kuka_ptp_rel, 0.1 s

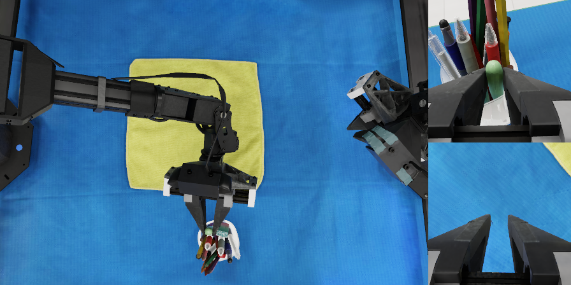R joints 1 -41 51 0 57 -48, 2 -249 167, 0 37 -93, 66 69 28, 14. L joints 2 33 -4 -61 80 127, -161 2 118, -86 5 -50, 13 98 -13, 11. Camera -162 4 791, 22 -1 -98, 1 -100 2

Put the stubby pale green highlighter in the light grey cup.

R: GRIP(13.7)
L: GRIP(0.0)
